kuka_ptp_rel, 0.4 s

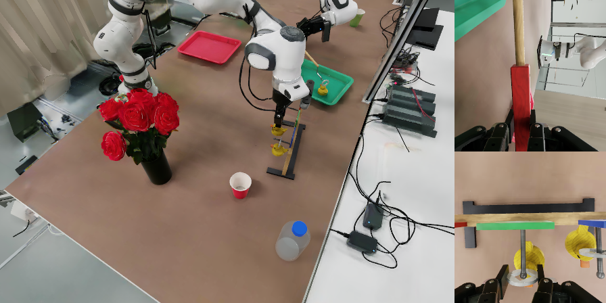R joints 13 32 -11 -95 8 128 -12, 688 -474 149, 4 1 -100, 20 -98 0, 38. L joints -5 58 -14 -74 -47 81 40, 497 159 137, -69 -68 -23, -10 -22 97, 21. Camera 860 -1144 865, -31 50 -81, 87 50 -3

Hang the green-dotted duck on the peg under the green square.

R: PTP_REL {A1 -0.26, A2 2.06, A3 0.19, A4 3.02, A5 0.17, A6 -0.97, A7 0.13}
R: GRIP(0.2)
L: GRIP(0.4)
